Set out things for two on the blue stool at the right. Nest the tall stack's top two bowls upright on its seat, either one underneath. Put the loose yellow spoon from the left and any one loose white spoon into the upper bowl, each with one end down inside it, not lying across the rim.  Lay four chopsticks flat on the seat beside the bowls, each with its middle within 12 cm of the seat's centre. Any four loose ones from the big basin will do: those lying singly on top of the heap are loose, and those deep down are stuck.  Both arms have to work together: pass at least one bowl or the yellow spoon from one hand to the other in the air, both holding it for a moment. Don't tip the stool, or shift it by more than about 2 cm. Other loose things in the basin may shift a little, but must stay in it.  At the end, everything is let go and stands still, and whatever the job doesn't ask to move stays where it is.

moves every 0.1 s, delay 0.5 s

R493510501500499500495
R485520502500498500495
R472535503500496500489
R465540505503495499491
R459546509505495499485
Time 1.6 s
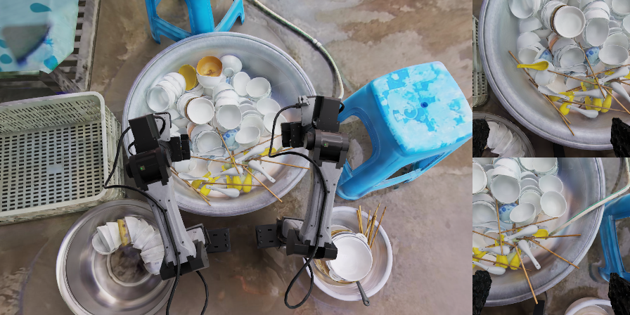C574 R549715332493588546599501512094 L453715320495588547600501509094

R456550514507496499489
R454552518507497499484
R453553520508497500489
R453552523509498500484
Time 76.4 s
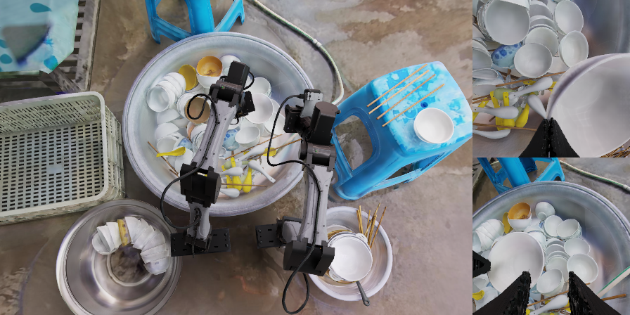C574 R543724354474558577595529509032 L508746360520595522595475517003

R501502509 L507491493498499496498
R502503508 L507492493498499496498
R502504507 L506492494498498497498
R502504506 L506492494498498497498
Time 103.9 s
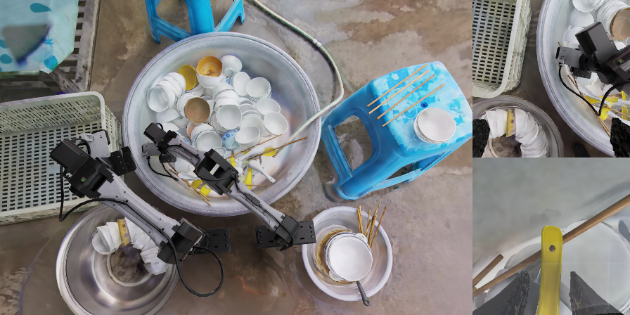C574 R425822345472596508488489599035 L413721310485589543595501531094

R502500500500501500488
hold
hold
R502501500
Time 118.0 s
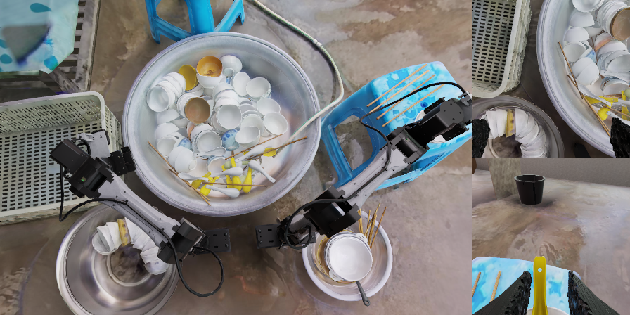C574 R652687336587517547548497412031 L413721310485589543595501531094

R389537497474462514505
R388536492474462513505
R393545485474462511500
R398554480474462510500
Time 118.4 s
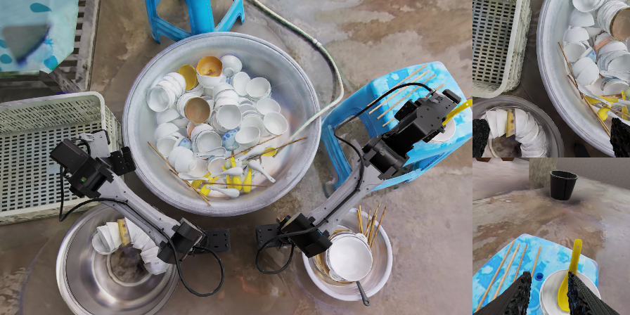C574 R627684337572527563568488428031 L413721310485589543595501531094

R409568476474463508500
R416582474472464507500
R428592473472466506500
R435592472474468504500
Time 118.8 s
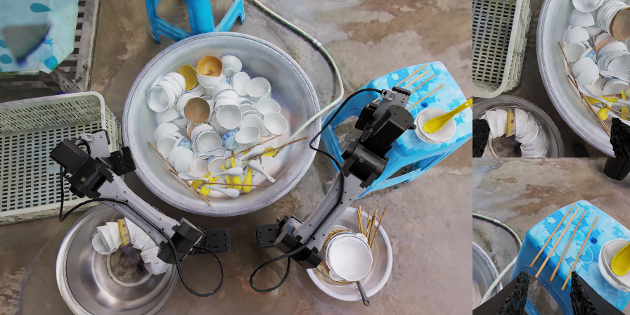C574 R598692339545550574589483458036 L413721310485589543595501531094

R442590471476469503500
R444586471479469502500
R447582472480469502500
R448581474482470502500
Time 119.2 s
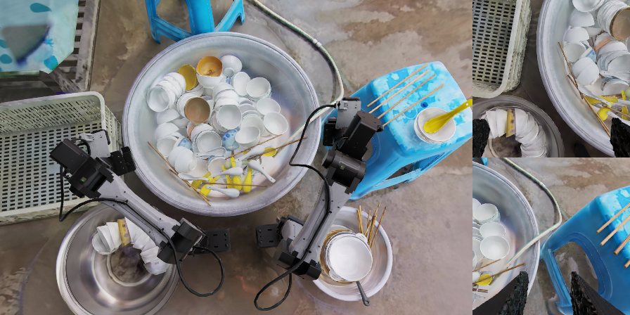C574 R574710336518568571598480494036 L413721310485589543595501531094

R450579476483470502500
R452580477483471502500
R457581480484475502500
R461582483485478502500
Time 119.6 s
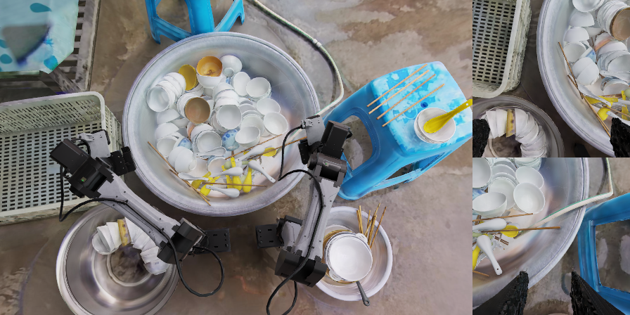C574 R559739329500585552595484526036 L413721310485589543595501531094

R468574487489483502500
R474566492493488502500
R480554496496492503500
R484546497498495503500
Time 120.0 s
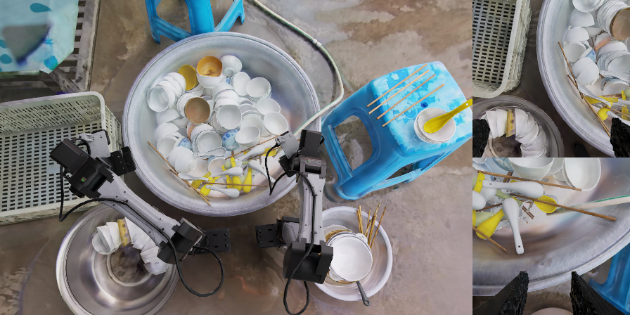C574 R545765323489594533583491554036 L413721310485589543595501531094

R487535497499497503500
R488528494498498503500
R490518490497498503500
R491512486496499503500
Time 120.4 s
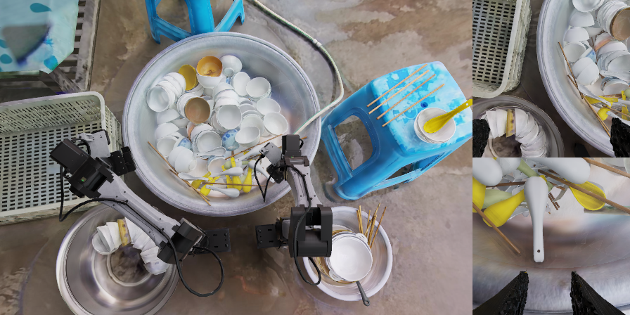C574 R537788320485597519573498568036 L413721310485589543595501531094

R492509481494499503500
R492509478492499503500
R492509476491499503500
R492509475491499503500
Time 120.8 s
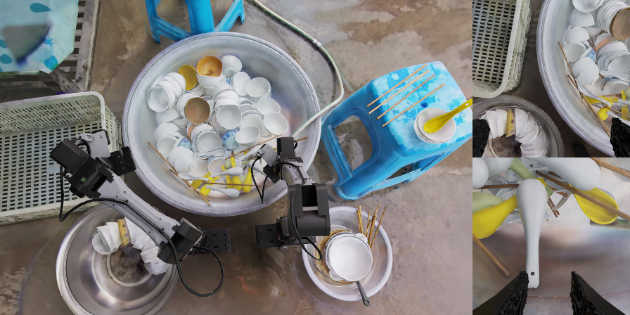C574 R535798324484596521571496570036 L413721310485589543595501531094

R492509475491499503500
R492509475491499503500
R492509475491499503500
R492509475491499503500
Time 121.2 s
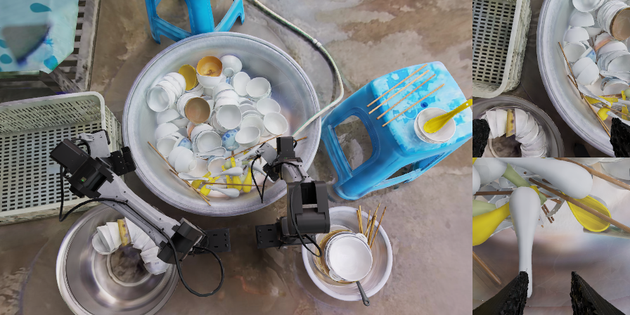C574 R535799326484596525571494570036 L413721310485589543595501531094

R493508478492499503500
R493506480492499503500
R493506481492499503500
R493506481492499503500
R493506481492499503500
R493506481492499503500
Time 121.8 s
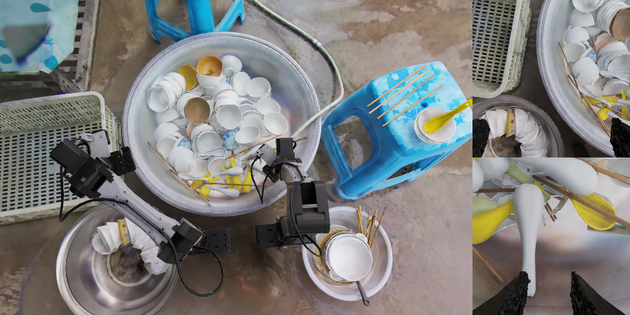C574 R535800325484596523571494570036 L413721310485589543595501531094

R493506481492499503500
R494506482493500503500
R495505484494500502500
R497503488496500502500
R498501493
R498501495
R499501496
R499501496
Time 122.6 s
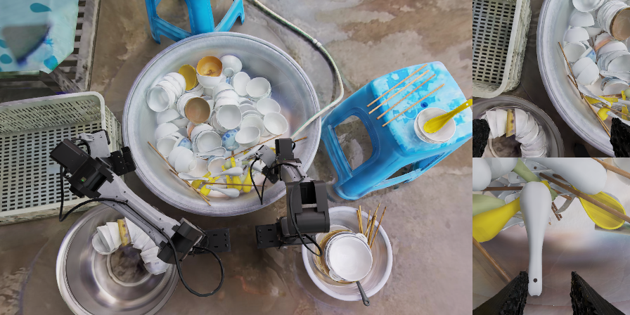C574 R534800323483596521571497571036 L413721310485589543595501531094

R499501496
R499501496
R499501496
R499501496
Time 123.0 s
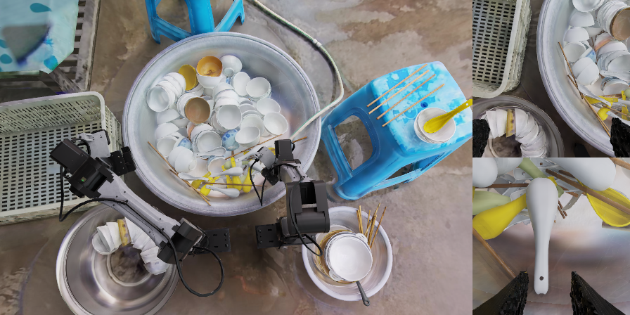C574 R533801321482597519571499571036 L413721310485589543595501531094

R500501496
R500500496
R500500497
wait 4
R500507500499500499500
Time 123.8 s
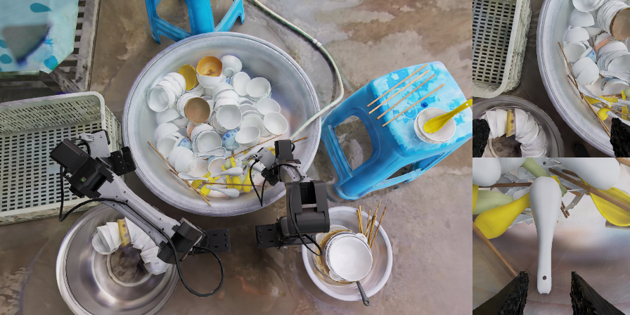C574 R533801321481597518570500571036 L413721310485589543595501531094

R499515501
R497526502499500498500
R496533505500499498500
R496529511503499498500
R497524517506500498500
R498517519508500498500
R499515517507500498500
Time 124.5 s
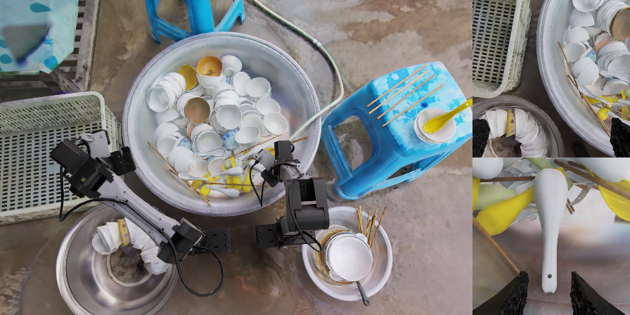C574 R533804318482597514571503571036 L413721310485589543595501531094

R500509514507500498500
R501504513506500498500
R502501512505500498500
R502500511505500497500
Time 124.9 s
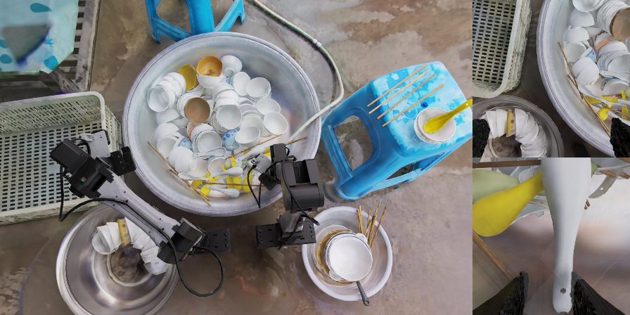C574 R531814317482598509570507571036 L413721310485589543595501531094

R502501509504500497464
R502501509504500497464
R503501508504500497485
R503501508503500497500
